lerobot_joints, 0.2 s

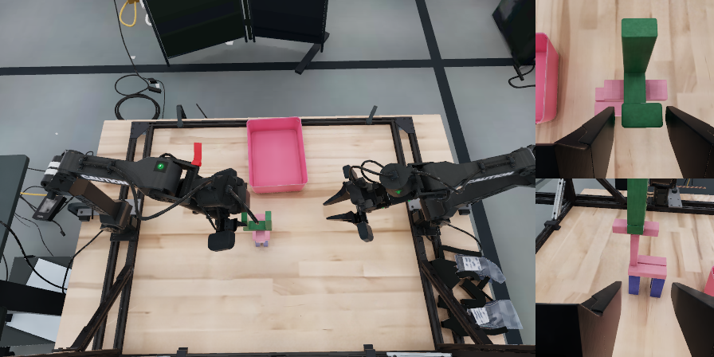R joints 7 54 41 -15 0 0, -39 -133 232, -10 88 -47, 99 11 0, 33. L joints -11 88 90 -59 -5 -9, -60 81 258, -1 -55 -84, -100 1 1, 33. Camera -321 16 1036, 42 0 -91, -2 -100 -1
{"right_j1.pos": 6.8, "right_j2.pos": 54.4, "right_j3.pos": 41.3, "right_j4.pos": -15.4, "right_j5.pos": 0.2, "right_j6.pos": 0.2, "right_grip.pos": 42, "left_j1.pos": -10.5, "left_j2.pos": 88.0, "left_j3.pos": 90.2, "left_j4.pos": -59.5, "left_j5.pos": -5.5, "left_j6.pos": -9.5, "left_grip.pos": 42}

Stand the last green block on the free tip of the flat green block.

{"right_j1.pos": 6.8, "right_j2.pos": 54.4, "right_j3.pos": 41.3, "right_j4.pos": -15.4, "right_j5.pos": 0.2, "right_j6.pos": 0.2, "right_grip.pos": 40, "left_j1.pos": -10.7, "left_j2.pos": 87.3, "left_j3.pos": 91.5, "left_j4.pos": -61.6, "left_j5.pos": -5.6, "left_j6.pos": -9.6, "left_grip.pos": 40}
